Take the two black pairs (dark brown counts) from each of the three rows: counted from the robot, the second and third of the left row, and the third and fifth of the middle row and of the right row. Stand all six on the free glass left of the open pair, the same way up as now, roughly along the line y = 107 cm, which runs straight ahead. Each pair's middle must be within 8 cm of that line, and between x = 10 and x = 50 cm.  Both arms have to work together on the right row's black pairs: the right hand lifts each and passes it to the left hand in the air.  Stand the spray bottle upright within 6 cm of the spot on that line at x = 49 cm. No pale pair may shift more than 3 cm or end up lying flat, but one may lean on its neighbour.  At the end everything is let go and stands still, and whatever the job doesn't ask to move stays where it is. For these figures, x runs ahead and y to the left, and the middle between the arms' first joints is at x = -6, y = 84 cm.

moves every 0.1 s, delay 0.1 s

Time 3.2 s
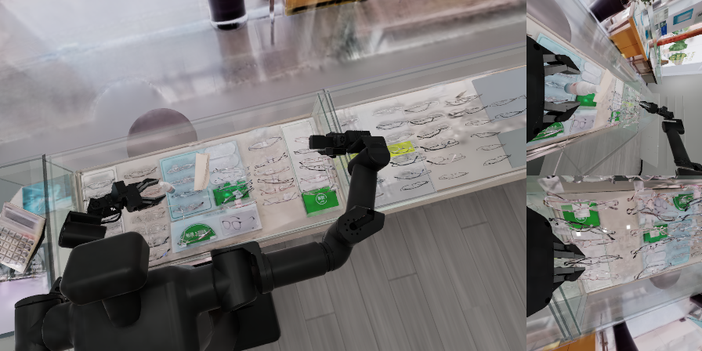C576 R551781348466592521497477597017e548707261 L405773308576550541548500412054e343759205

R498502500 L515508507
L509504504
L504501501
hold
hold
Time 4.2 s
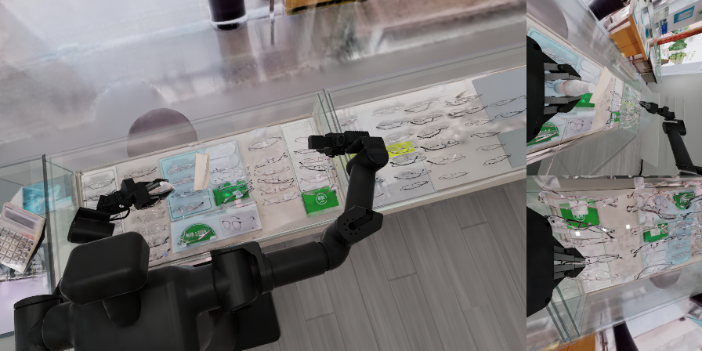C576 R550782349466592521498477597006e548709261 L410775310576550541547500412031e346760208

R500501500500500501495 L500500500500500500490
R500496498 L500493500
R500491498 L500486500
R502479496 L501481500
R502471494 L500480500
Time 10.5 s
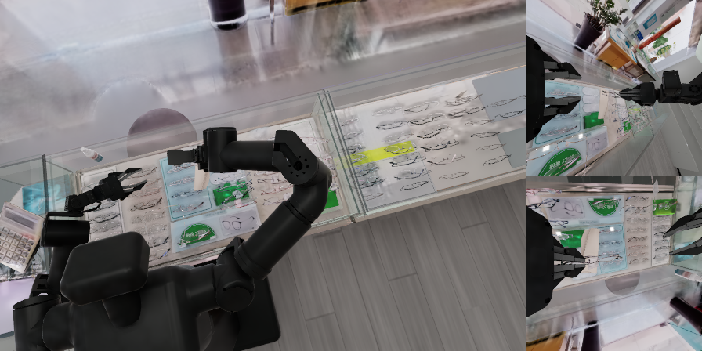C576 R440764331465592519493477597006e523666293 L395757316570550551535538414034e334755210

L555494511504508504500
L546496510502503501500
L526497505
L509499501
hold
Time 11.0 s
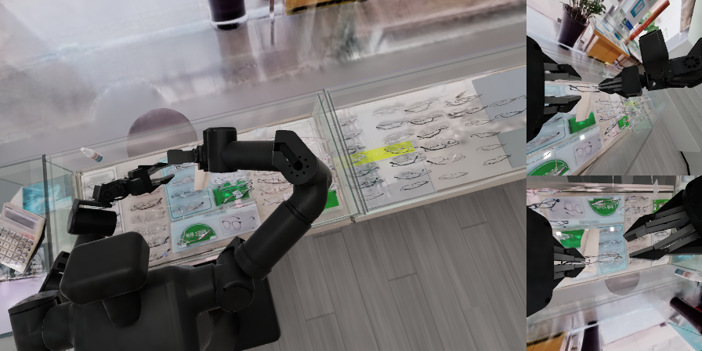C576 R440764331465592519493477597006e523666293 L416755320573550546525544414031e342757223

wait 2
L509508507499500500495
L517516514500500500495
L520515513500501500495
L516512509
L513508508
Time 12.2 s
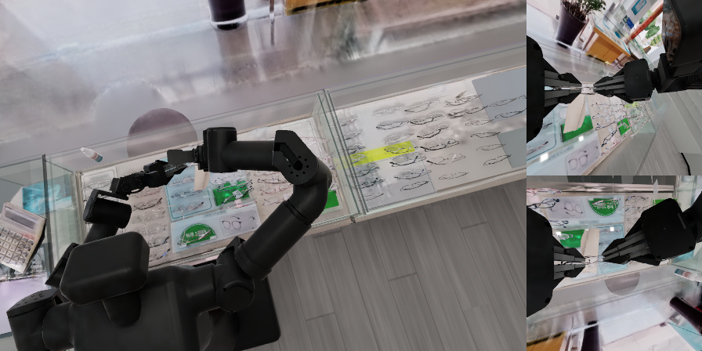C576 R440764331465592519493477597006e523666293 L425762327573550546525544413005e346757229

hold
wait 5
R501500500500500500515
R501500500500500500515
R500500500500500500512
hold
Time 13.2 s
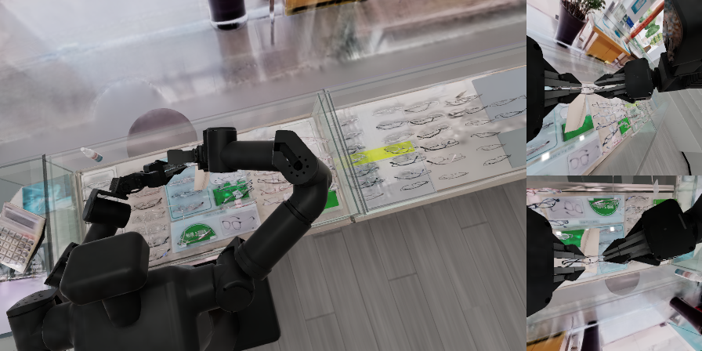C576 R440764331465592519493477597018e524666293 L425763327573551546524544413005e345757229

hold
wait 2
R506497501 L486499496
R513495502 L471499492
R526491504 L451501493
R535488504 L440502494
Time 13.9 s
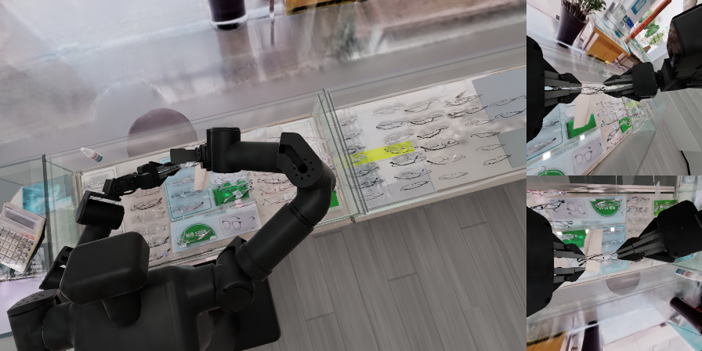C576 R444762332465592519493477597019e528667289 L418762325574550545524543413005e341756226

R546491504499502501500 L433503496
R553496502498503501500 L433503495
R559501499498503501500 L433504495
R561502498498503501500e540577438 L433504495
R560503497497504502500 L434504495e483489482
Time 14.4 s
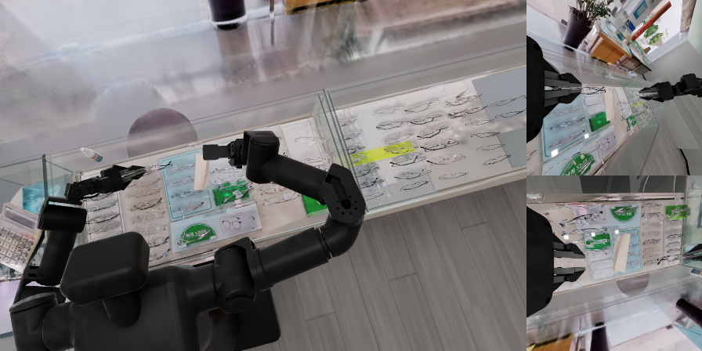C576 R472761332467593516493481598019e546680269 L387762322574550545523544413005e326750215

R559504497497505504500 L434504495e486490485
R560504499498505503500 L435503496500498500496
R565506499498505501500 L434503496
R566506498497505501500 L438504495
R567506498497505500500 L442505495
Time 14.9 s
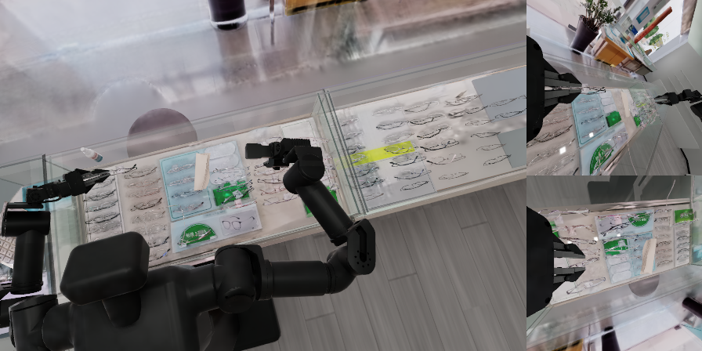C576 R503762331465593513499485599019e552709244 L355764320574550546524544413005e318744210

R567506498497504500500 L454509495
R566506498497504500505 L463513494
R567505498497504500505 L480509496
R566505498497504500500 L493502500
R564506498497504500500 L500498501
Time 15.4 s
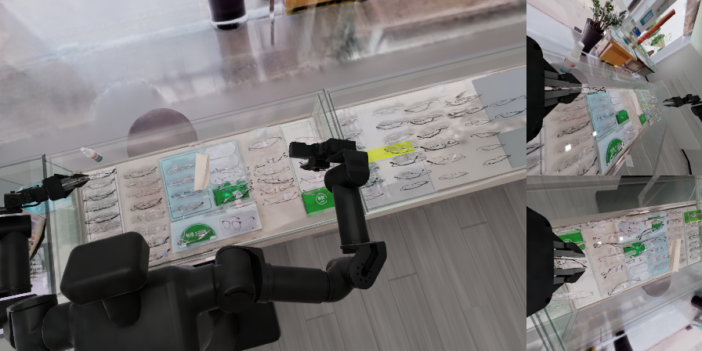C576 R536765329465593510504491600023e552711239 L337768317573551546525543413005e315741210

R561505499497503499500
R550507499
R540509500
R522506500
R508501501
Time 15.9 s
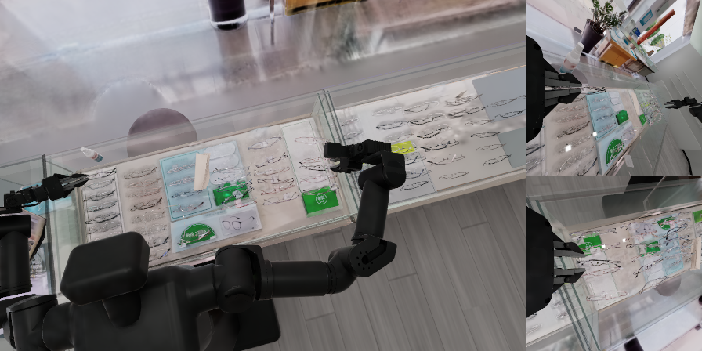C576 R561769328466594508507494600024e552707245 L337768317573551546525544413005e315741210

hold
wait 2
R496512502 L500514500
R492524503501499500500 L500529500
R491526501 L501531500
R492522501 L501522500
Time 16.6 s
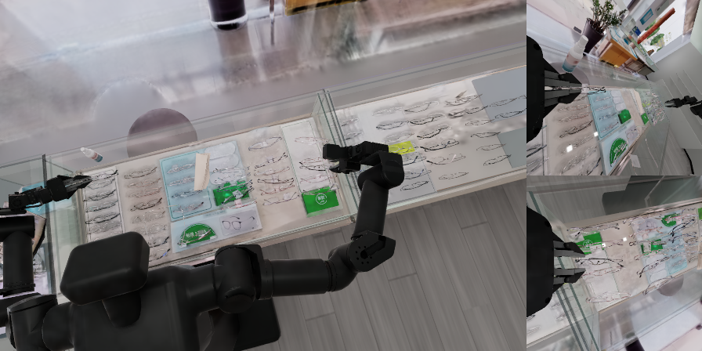C576 R560775329466594509507493600024e552707247 L337774317573551546524544413005e317743211

R494517501 L500513501
R495515500 L500510501
R497508501 L501505501500499500514
R499502500 L501503500499499500512
L501502500499500500509
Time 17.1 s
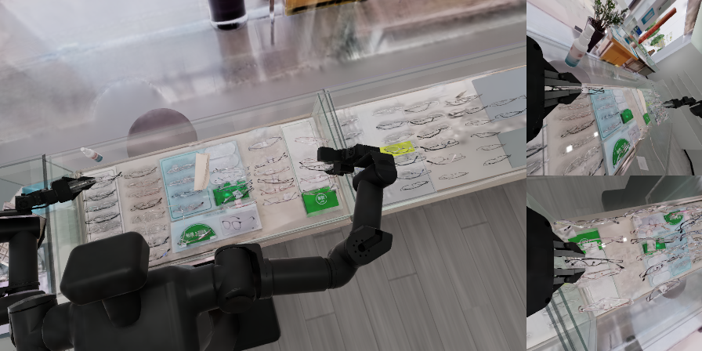C576 R557782329466594508506494600024e552707249 L337779317573551546525544414010e318744212

L500502500
hold
L500502499
hold
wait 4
R500500500500500500476 L501494497
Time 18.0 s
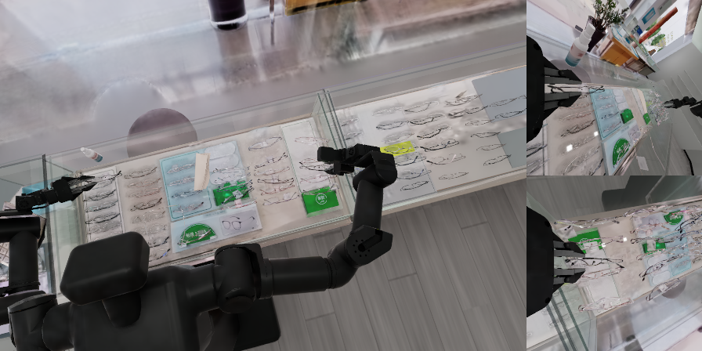C576 R557782329466594508506494600024e552707249 L337780317573551546525543413015e318744211

R500500500500500500476 L502487494
R500501500500500500486 L502473488
R500501500500500500486 L503464483
R500500500500500500486 L515466486499500500500
L526472491497500500500
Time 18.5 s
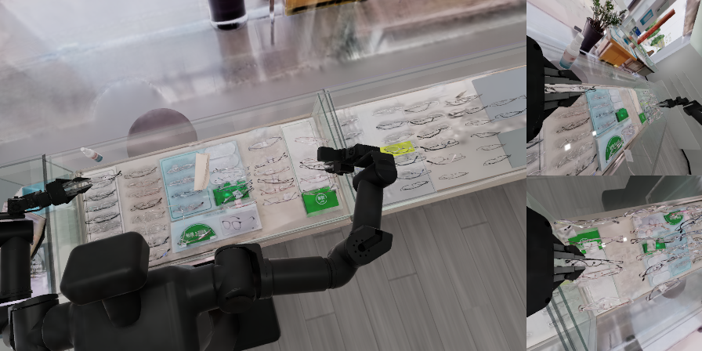C576 R557782329466594508506494600014e552707249 L339769313573551546525543413015e316742206

R500495500 L544481501494501500505
R500490500 L555486509492501499505
R499480501 L564487512492502498506e514514523
R499473500 L564486513493502499500e517516530
R500467501 L565485514493502498505
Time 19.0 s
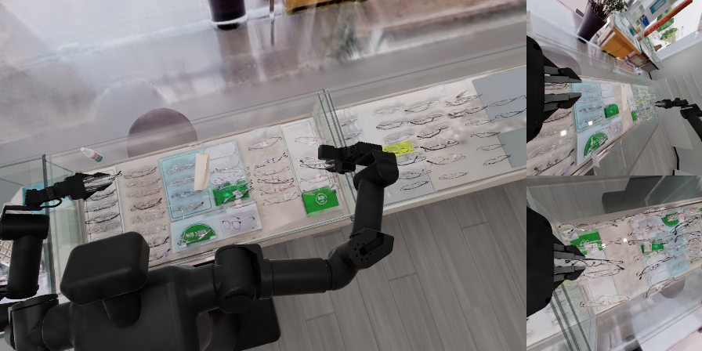C576 R557776329466594508506494600014e552707247 L363762315573556538526529408021e318743209

R500465501 L565484514493502498500
R500479501 L565484514493502498505
R500493501 L565484513493502498500
L562485513493502498500
L560485513493502498500
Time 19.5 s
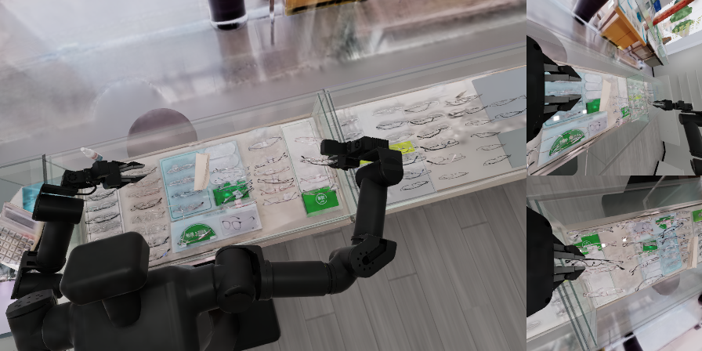C576 R557766330466594508506493600014e553706245 L395758321576559528525513404027e328748228

L550489512497501499500
L542493511
Re501494500 L522497506
Re501494500 L508498502
L499499502
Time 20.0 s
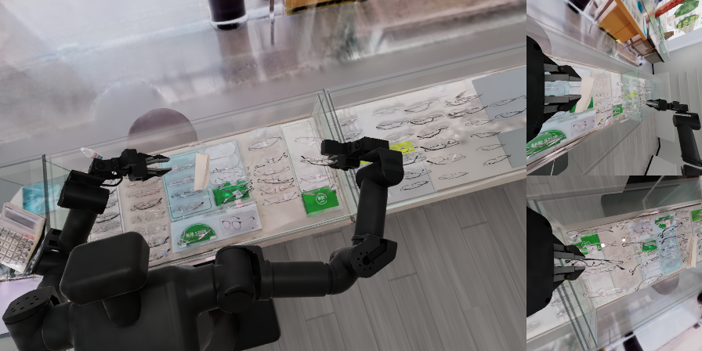C576 R557766329466594508507494600014e553706245 L414755325577559524524508403027e339749241

L499499502
hold
hold
hold
hold
hold
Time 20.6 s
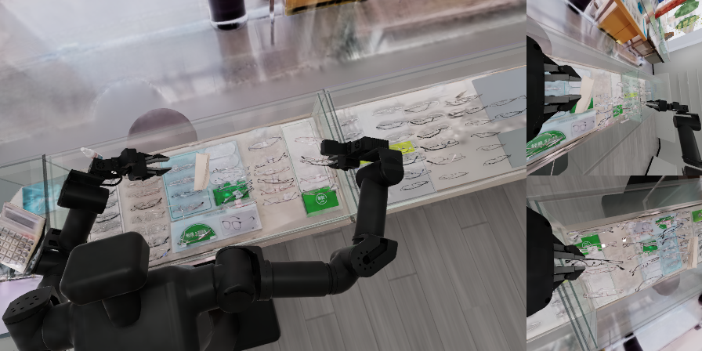C576 R557766329466594508506494600014e553705245 L414755325577559525524509403027e339749241

hold
R489499500
R479497500500498500490
R460496500500496500490
R445495500500496500490
R436495500500495501490
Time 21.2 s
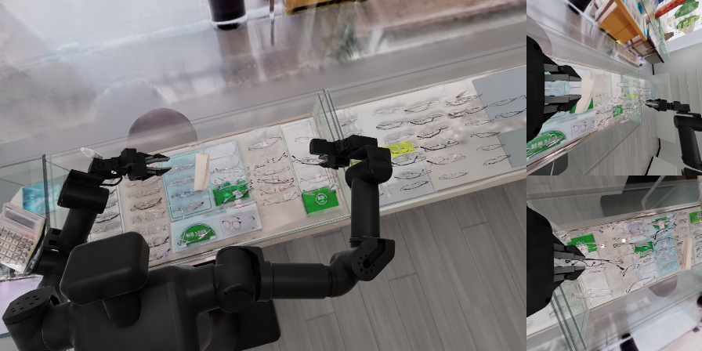C576 R546765330466594507504494600014e553706243 L414755325577559525524509403027e339748241

R436497500500495500490
R435500500500495500490
R434501500500494500490
R435500500499494500490
R435500501499494500490
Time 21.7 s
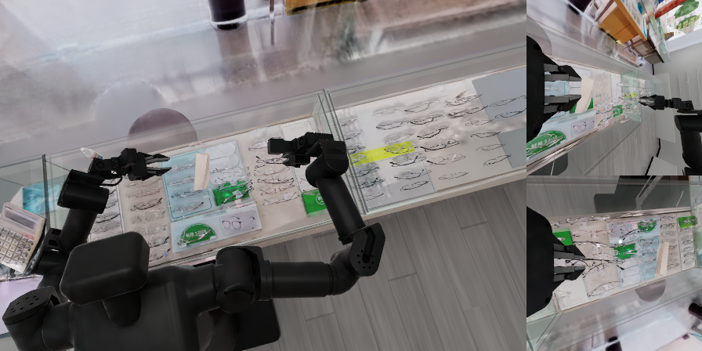C576 R513764331465594505497493600014e553703246 L414755325577559525524509403027e339748241

R436500501500494499490
R436500500500494499490
R437499500500494499490
R439500500499494498490
R439501500499494498490
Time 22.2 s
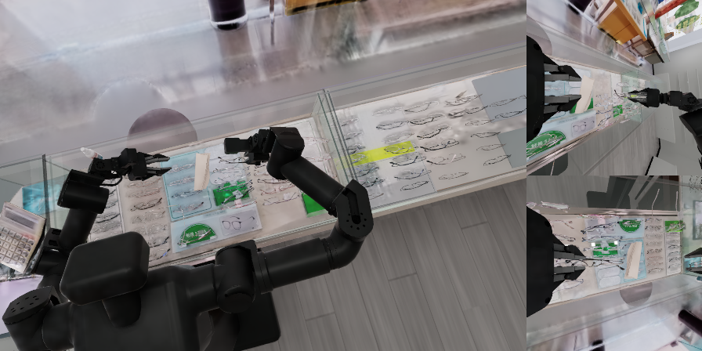C576 R479763333463593502489493599014e548687266 L414755325577559525524509403027e339748241

R440502500500494498490
R442502500500495498490
R443502499499495498490
R452502497499497499490
R460502494e473499522
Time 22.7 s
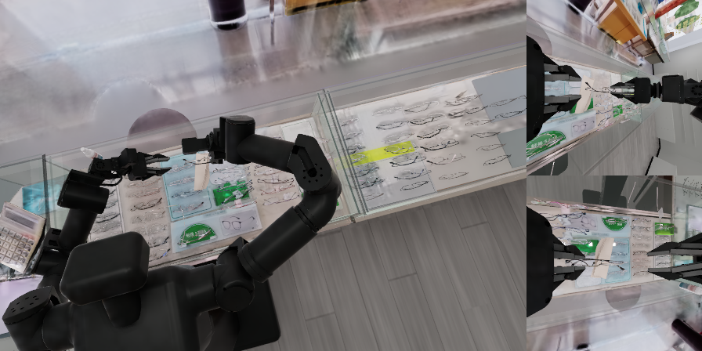C576 R449763333465594499481494598014e529670289 L414755325577559525524509403027e339748241

R480502496e487503511
R493501498
hold
hold
hold
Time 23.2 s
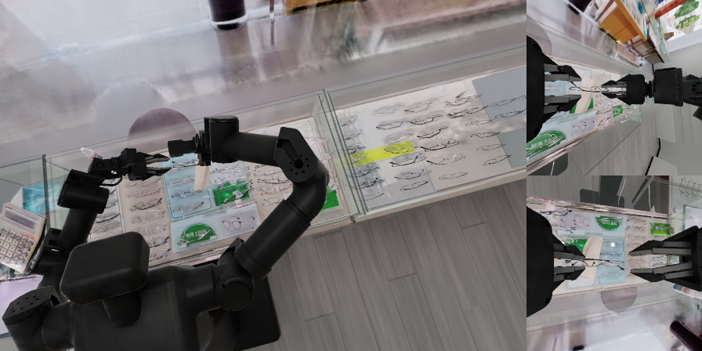C576 R441763331465594498480494598014e523670294 L414755325577559525524509403027e339749242

hold
L509509503499501500500
L518518507499502501500
L520518506
L517513504
L513510504
L512509502
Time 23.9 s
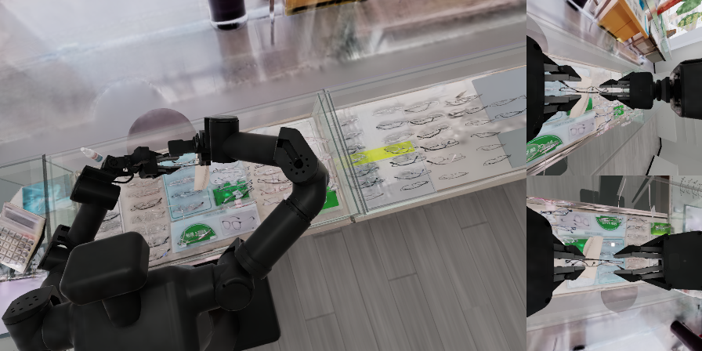C576 R441763331465594498480494598014e523670294 L421761328576560523523508403027e343749244

L507505501500501500473e499497504
L503502500500501500473e496497503
L498501501500500501483
L499501499
hold
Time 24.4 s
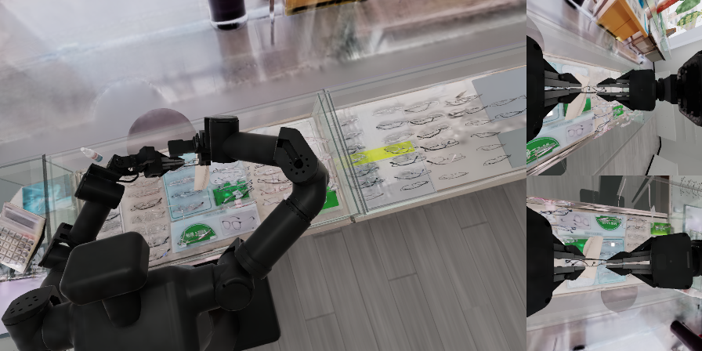C576 R441763331465594498480494598014e523670294 L424763329577560523522508403004e344749245

hold
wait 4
R501500501501500500515
R501500501501500500515
R500500500500500500512
hold
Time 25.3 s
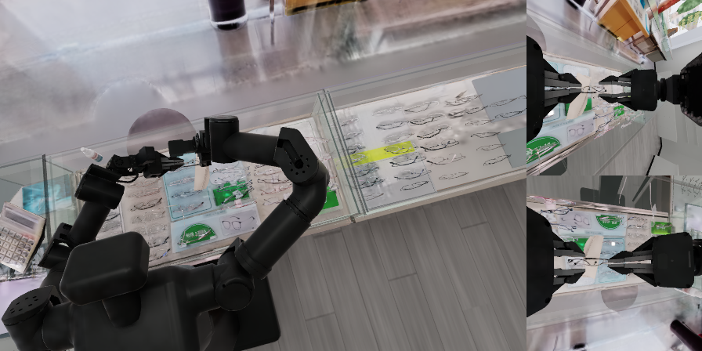C576 R441763332465594499480493598026e523670294 L423763329576561523523508403004e343749245

hold
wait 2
R506498501 L486499496
R512495502 L472499493
R525491506 L451501490
R534487508 L442502486
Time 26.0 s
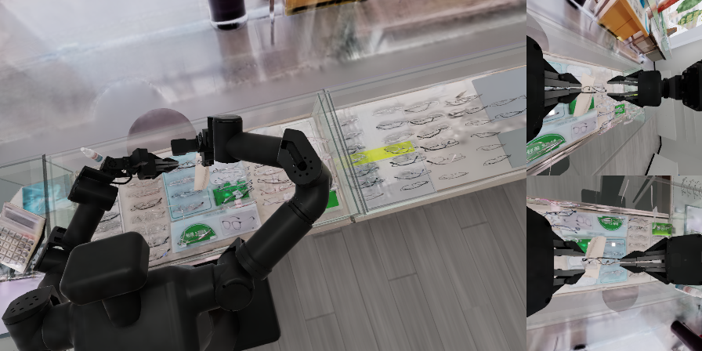C576 R445762332465594498479494598027e527671291 L416763326577560522522508403004e339748241

R546492508502500504500 L436503485
R553498506504499507500 L437503484
R561505502503500509500 L436503484500498500497
R562506502504499511500 L436503485
R565508504504500512494 L436503484
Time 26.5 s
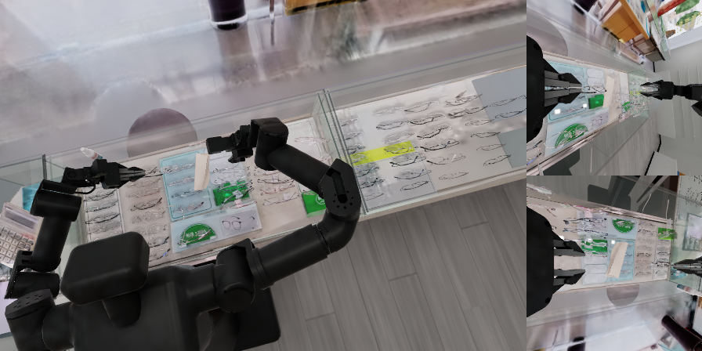C576 R470760335457590501476487596027e545682273 L386763318577559522522508403004e323745225

R565509505504500512494 L436503484e483492470
R565508505505500511492 L436503484500498501497e487492472
R566509505505500510495 L437504485
R564510504504500510495 L441506485
R562512503503500509500 L445507487
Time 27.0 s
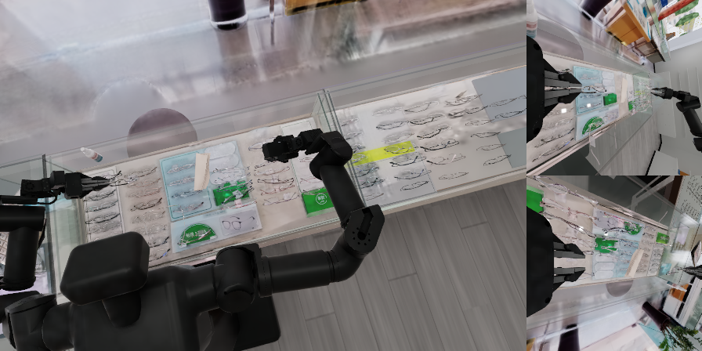C576 R502764336439579507476473593019e552697255 L356764310577559523522509403004e315741212

R552514503502500503500 L455510489
R544517502 L463513492
R524512499 L480509495
R512510496497499497500 L493503499
R502503498
